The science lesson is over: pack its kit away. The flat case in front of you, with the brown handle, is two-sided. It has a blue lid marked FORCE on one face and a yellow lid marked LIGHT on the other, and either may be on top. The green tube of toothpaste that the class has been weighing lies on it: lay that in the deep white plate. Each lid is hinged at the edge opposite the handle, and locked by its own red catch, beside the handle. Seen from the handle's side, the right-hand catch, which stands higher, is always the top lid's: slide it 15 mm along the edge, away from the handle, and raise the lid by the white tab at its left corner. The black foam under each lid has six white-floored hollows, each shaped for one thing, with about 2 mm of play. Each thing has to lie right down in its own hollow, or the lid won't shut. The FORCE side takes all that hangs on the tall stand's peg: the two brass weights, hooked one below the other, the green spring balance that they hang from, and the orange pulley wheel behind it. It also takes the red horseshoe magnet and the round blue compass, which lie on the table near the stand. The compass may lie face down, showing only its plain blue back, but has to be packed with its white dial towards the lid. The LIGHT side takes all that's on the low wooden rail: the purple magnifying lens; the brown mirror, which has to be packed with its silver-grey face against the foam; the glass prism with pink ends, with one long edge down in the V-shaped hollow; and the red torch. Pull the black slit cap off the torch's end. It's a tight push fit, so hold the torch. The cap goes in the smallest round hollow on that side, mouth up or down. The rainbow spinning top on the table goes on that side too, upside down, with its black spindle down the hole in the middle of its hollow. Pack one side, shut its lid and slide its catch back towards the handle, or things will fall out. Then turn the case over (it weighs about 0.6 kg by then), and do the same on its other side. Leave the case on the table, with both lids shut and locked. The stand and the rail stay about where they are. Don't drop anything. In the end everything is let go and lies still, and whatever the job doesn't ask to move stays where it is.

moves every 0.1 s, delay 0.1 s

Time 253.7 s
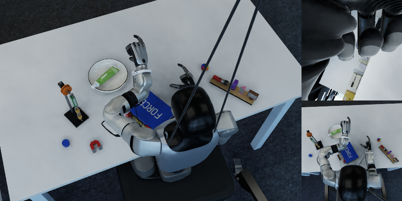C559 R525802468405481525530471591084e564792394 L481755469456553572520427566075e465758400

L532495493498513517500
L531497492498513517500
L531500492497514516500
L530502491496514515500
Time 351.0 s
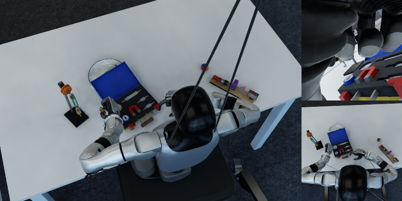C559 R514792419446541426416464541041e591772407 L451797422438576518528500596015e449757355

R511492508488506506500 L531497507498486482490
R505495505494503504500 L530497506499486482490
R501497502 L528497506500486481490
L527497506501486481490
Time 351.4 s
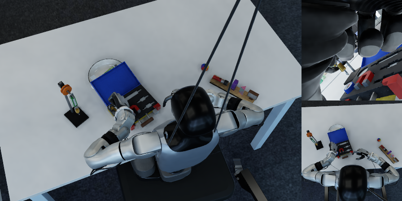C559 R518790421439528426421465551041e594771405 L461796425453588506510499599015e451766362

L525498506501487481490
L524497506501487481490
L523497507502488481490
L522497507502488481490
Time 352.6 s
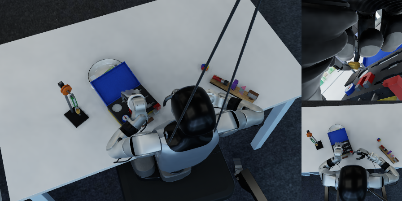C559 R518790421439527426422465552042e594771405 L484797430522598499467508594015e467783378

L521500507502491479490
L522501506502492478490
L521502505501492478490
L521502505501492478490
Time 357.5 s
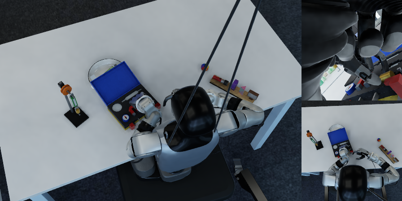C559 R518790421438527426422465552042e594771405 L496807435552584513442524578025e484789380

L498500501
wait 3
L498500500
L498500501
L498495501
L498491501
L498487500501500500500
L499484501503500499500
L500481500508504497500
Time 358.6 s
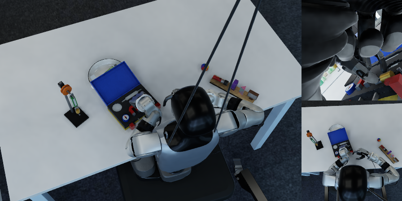C559 R518790421438527426422465552042e594771405 L496805435552584512442525578026e483789381

L501479499512507495500
L499480496513510497500
L497482495512512500500
L488486494509512508500
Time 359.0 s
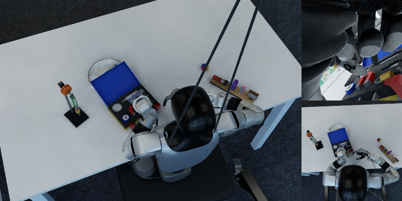C559 R518790421438527426422465552042e594771405 L495800433556581516450517585026e479789378

L484489494507512513500
L480491494505511516500
L479492494505511517500
L477492494505511518506
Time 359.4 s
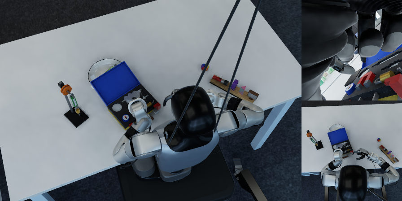C559 R518790421438527426422465552042e594771405 L489797431544588514461505592026e471786373

L477492494505511519506
L477492494505511519505
L478491494505510518500
L477491494505510518500
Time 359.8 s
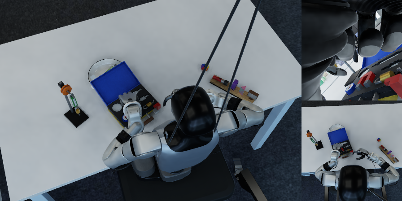C559 R518790421438527426422465552042e594771405 L481796428524596513475494597031e463782367

L477491494505511518500
L476491494505511519500
L477490495506511519500e489482477
L477489496506511519500e491481477
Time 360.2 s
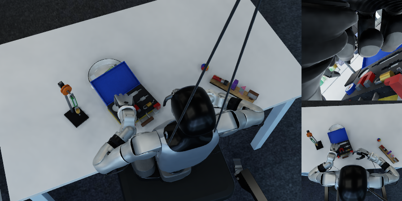C559 R518790421438527426422465552042e594771405 L473795425504599514491487599031e456775359

L476489496507511519500
L474488496507511520500
L475489496506511520500
L474488496506510520500
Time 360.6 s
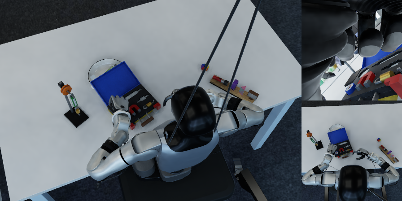C559 R518790421438527426422465552042e594771405 L465794422484597519508482598031e453767351

L474489496506510520500
L474488497507510521500
L473487498507511521500
L473487497507511521500
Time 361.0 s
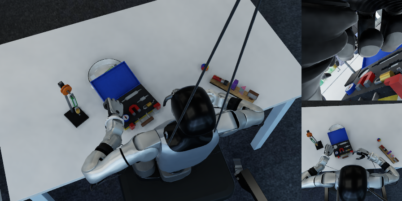C559 R518790421438527426422465552042e594771405 L457793419466591526525482595031e451757346

L472487497507511522500
L473487498507511522500
L473486498507511522500
L473487497507511522500
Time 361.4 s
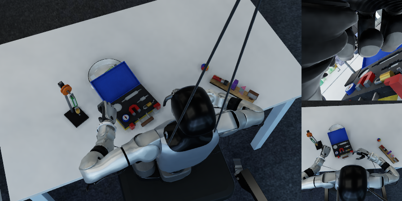C559 R518790421438527426422465552042e594771405 L448792416451580535541486590031e451749344

L472486497507511522500
L472486497507511523500
L472487497506511523500e502499496
L473490499505510520500
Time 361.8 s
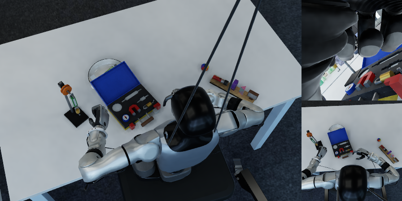C559 R518790421438527426422465552042e594771405 L440790413439565546555492583031e451746343

L475494501504508516500
L481496502502505512500
L485501503501502507500
L487502504500501504500
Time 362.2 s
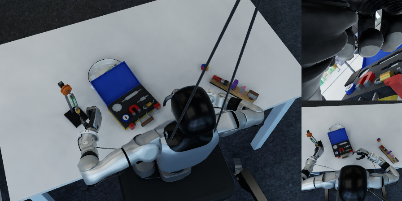C559 R518790421438527426422465552042e594771405 L433788414435552555563498578031e452749342

L488502505
L489503503
L490502503
L489501504500500503500
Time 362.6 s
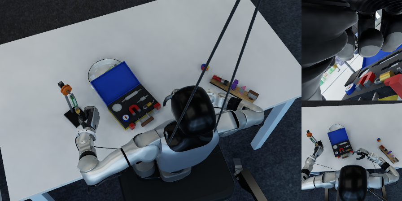C559 R518790421438527426422465552042e594771405 L431790416435551556564498577031e451752343

L489500504
L491499502e498498505
L494498500e498495504
L495496500
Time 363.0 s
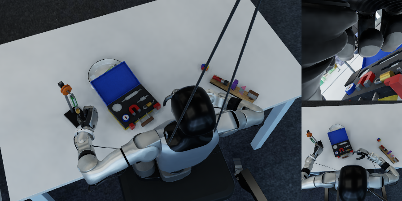C559 R518790421438527426422465552042e594771405 L430792417435551556565500576031e451754345

L494494500
L494493501
L494493501
L495494501
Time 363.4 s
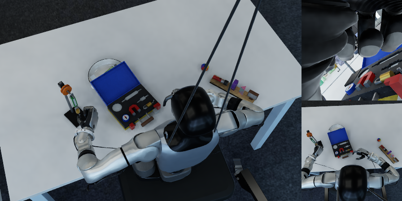C559 R518790421438527426422465552042e594771405 L429792417435551556565500576031e451753345

L496495501
L498497500
hold
hold
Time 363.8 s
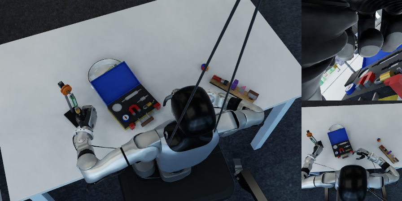C559 R518790421438527426422465552042e594771405 L428791417434550556564500577031e451753345

hold
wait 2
L497503504
L494506506
L495508505
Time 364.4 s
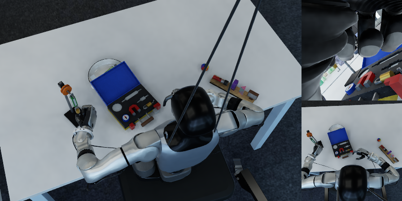C559 R518790421438527426422465552042e594771405 L428790418433549556564499577031e451753345

L496511502
L497509503
L496508503
L496508503
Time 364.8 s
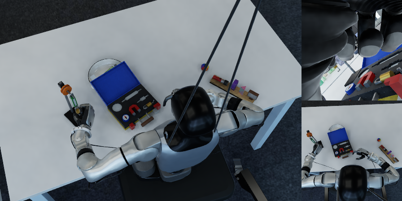C559 R518790421438527426422465552042e594771405 L425792419433549556564499577031e451756347

L496508503
L497507503e498501508
L499506501e498499506
L500505500
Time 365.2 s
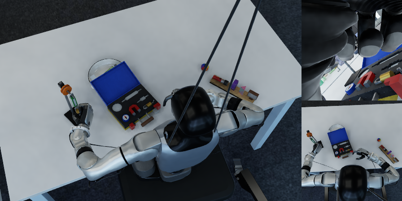C559 R518790421438527426422465552042e594771405 L424793421433549556564500577031e450758349

L501504499499499499467
L501502500500500499467
L501501500500500499488
L501501500500500499488
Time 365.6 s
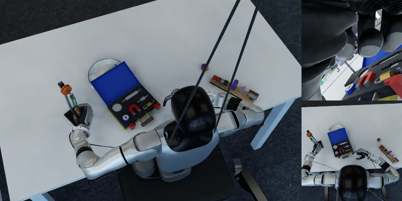C559 R518790421438527426422465552042e594771405 L424794421433549556564500577015e450757350

L501501500500500500488
hold
hold
hold
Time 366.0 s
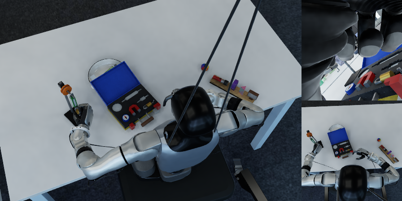C559 R518790421438527426422465552042e594771405 L424794421433549556564500577015e450757350

hold
L501499500
L500497500
L500495500
L499494500
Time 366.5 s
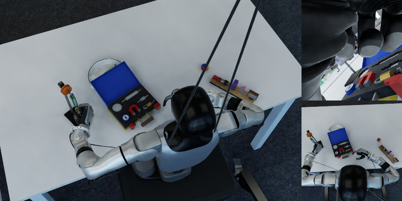C559 R518790421438527426422465552042e594771405 L424794421434550556564500577015e450757349

L500494499
L501494498
L504494496
L505493494
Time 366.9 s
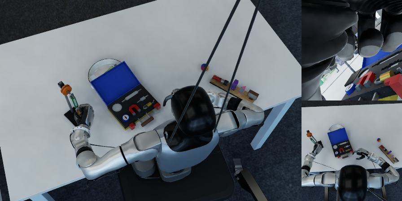C559 R518790421438527426422465552042e594771405 L425794420434551555564501577015e450756349

L504493496
L503492498
L503492498
L504492496
